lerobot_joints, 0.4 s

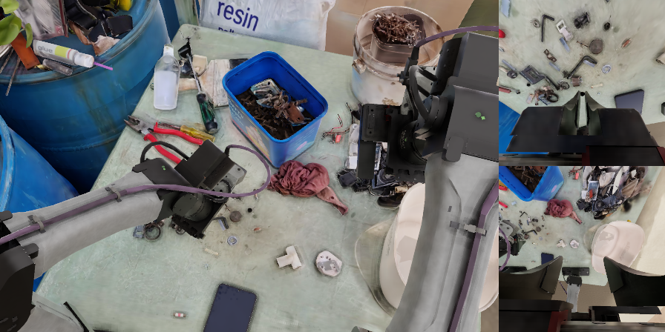R joints -11 86 110 -87 -5 -10, 278 -275 297, 46 0 -89, 1 -100 1, 87. L joints -38 93 61 -42 -2 -5, 244 43 57, 25 -15 -96, -53 -85 0, 9. Camera -25 -88 815, 49 5 -87, 11 -99 0
{"right_j1.pos": -10.7, "right_j2.pos": 86.0, "right_j3.pos": 109.8, "right_j4.pos": -86.8, "right_j5.pos": -4.9, "right_j6.pos": -10.4, "right_grip.pos": 100, "left_j1.pos": -37.8, "left_j2.pos": 92.6, "left_j3.pos": 60.9, "left_j4.pos": -41.9, "left_j5.pos": -1.8, "left_j6.pos": -5.5, "left_grip.pos": 11}

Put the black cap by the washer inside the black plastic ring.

{"right_j1.pos": -10.7, "right_j2.pos": 86.0, "right_j3.pos": 109.8, "right_j4.pos": -86.8, "right_j5.pos": -4.9, "right_j6.pos": -10.4, "right_grip.pos": 100, "left_j1.pos": -27.6, "left_j2.pos": 83.3, "left_j3.pos": 54.2, "left_j4.pos": -41.2, "left_j5.pos": 2.0, "left_j6.pos": 4.4, "left_grip.pos": 3}
